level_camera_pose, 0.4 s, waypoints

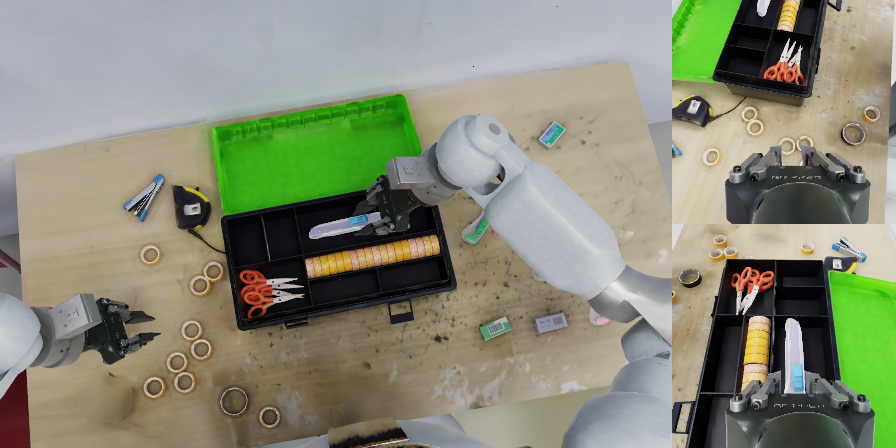R 36 1215 339, -52 85 -10, -20 0 98, 28. L -281 1162 161, 42 89 18, 39 0 -92, 24. Camera 1340, 0 96 27, 100 0 0
R509804335448585490480500598028 L430791290542589518539500408024

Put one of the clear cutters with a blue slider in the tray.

R509807335448585489480500598011 L430791290542589518539500408022
